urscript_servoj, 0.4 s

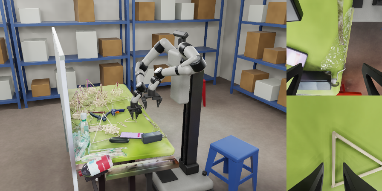R joints -41 17 -77 -96 -15 66 -54, 373 12 19, 0 1 -100, 100 5 0, 29. L joints -55 73 -75 -141 -5 57 -57, 298 178 165, -2 -1 -100, -100 0 2, 89. Camera 918 1697 849, -32 -88 -34, -94 34 0
servoj([-0.7237, 0.3005, -1.3421, -1.6688, -0.2656, 1.1503, -0.9450]) # right
rq_move(174) # right
servoj([-0.9568, 1.2741, -1.3167, -2.4655, -0.0955, 1.0016, -1.0015]) # left
rq_move(3) # left

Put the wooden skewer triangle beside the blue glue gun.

servoj([-0.7155, 0.3005, -1.3419, -1.6558, -0.2698, 1.1441, -0.9408]) # right
rq_move(176) # right
servoj([-0.9593, 1.2706, -1.3121, -2.4608, -0.0944, 1.0000, -1.0073]) # left
